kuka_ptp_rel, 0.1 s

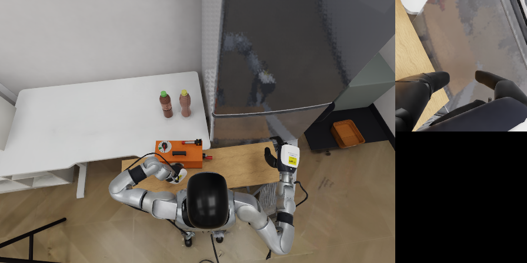R joints 48 -41 -33 -22 -13 -15 -13, 283 -313 221, 77 38 -51, 63 -35 69, 38, tips -19 97 189, -20 149 198, -18 101 111, -37 101 107, -57 105 101. L joints -34 73 -39 -41 68 -70 -33, 228 191 84, 50 58 -65, -18 -66 -73, 23, tips 10 101 189, 12 140 194, 12 102 112, 31 108 109, 50 113 101. Camera -112 24 1120, 46 -1 -89, -3 -100 -1

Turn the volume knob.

R: GRIP(45.6)
L: PTP_REL {A1 0.53, A2 0.44, A3 0.76, A4 -0.05, A5 0.09, A6 0.25, A7 0.76}
L: GRIP(0.0)
